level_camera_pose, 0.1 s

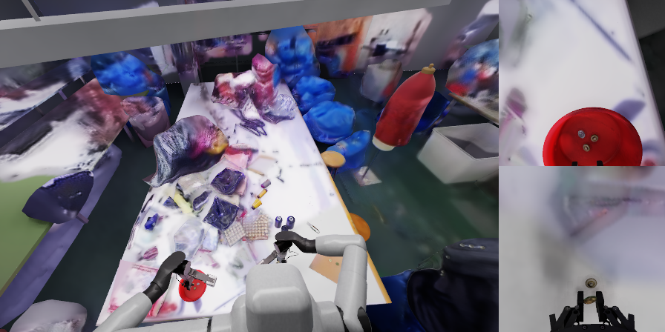R 145 1222 387, 1 100 0, -51 1 86, 15. L -336 1148 269, 0 100 -1, -24 -1 -97, 25. Camera 1247, -2 72 70, 100 3 0
R536805347501600500449501586015 L416787317500600499476499403025

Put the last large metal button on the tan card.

R536801347501600500450500587000
